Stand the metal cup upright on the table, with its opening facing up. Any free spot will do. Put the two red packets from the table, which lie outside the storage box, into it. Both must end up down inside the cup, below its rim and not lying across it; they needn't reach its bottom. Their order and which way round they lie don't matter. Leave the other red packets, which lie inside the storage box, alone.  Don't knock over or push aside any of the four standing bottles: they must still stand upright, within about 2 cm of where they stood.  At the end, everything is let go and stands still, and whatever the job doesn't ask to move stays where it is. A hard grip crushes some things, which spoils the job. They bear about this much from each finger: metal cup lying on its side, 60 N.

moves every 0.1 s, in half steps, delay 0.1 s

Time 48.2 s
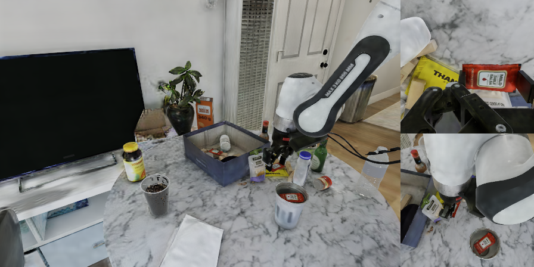C527 R567626421495600508413500451064e627479358

R538440392494534497490
R537442388496538498490
R539444386496542498490
R539450400498536498490
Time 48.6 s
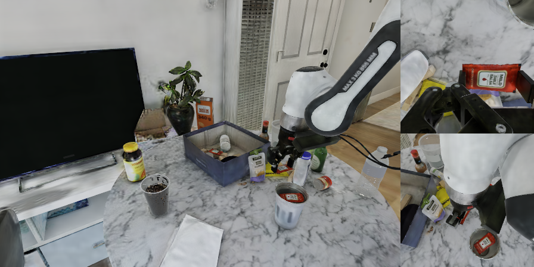C527 R568620408496600508406499466064e629472348

R537454400498538498490
R534456396498542498490
R534462410498536498490
R520464414498530498490
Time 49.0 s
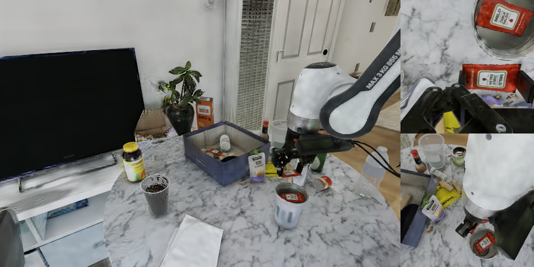C527 R569616396497600508401499485064e631467339

R510466421498526496490
R505468425498524496490
R503472431498520496490
R509476445498516496490
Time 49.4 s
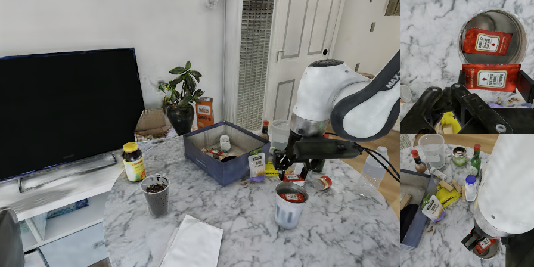C527 R567613387498600508400498498064e633465334

R514490458498510496490
R517500470498506496490
R518506474497504494490
R516510478
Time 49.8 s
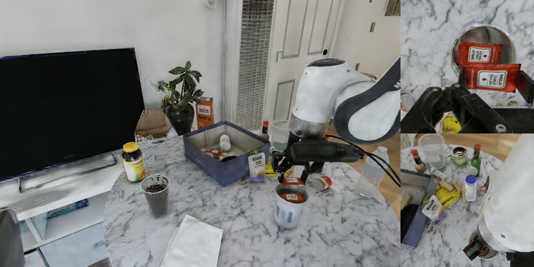C527 R565612383498600508400498503064e633464332

R512514479
R510516479
R506516481
R507512485
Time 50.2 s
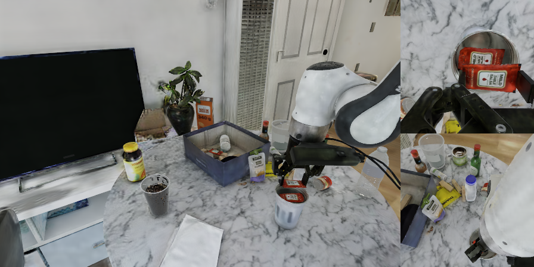C527 R565614381499600508400499504064e632465332

R505506487
R505504491
R505500491
R505500493
